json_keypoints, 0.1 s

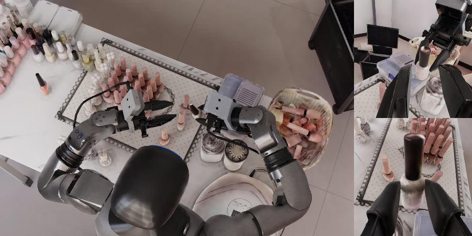R 292 10 157, -3 84 -55, 99 10 10, 25. L 259 75 196, 59 -80 -5, -79 -59 14, 29. Camera -163 -116 1320, 34 14 -93, 38 -93 0
{"right": {"points": [295.5, -90.6, 223.4, 269.8, 7.4, 155.2, 314.8, 11.8, 159.7]}, "left": {"points": [188.2, 171.1, 202.3, 240.1, 60.2, 199.8, 278.8, 89.3, 193.0]}}

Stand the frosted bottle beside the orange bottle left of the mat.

{"right": {"points": [295.4, -90.3, 223.3, 282.2, 9.0, 156.5, 302.0, 11.0, 158.5]}, "left": {"points": [192.4, 160.5, 199.3, 242.8, 48.8, 197.0, 282.2, 77.7, 190.0]}}
